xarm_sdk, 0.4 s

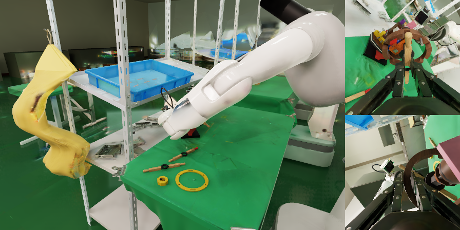R 438 64 235, 9 98 -19, -25 -17 -95, 16. L 402 125 199, 30 -92 -26, -50 -38 78, 12. Camera 2 988 551, 47 -81 -35, -86 -51 0
right.set_servo_cartesian([437.6, 64.4, 234.9, -101.5, 13.2, -8.1])
right.set_gripper_position(142)
left.set_servo_cartesian([401.7, 125.1, 199.5, 108.4, -34.6, 7.1])
left.set_gripper_position(104)

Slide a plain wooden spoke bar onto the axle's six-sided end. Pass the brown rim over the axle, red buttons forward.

right.set_servo_cartesian([437.3, 64.4, 234.6, -101.5, 13.3, -8.1])
right.set_gripper_position(0)
left.set_servo_cartesian([403.3, 121.2, 199.5, 108.3, -34.5, 7.0])
left.set_gripper_position(0)
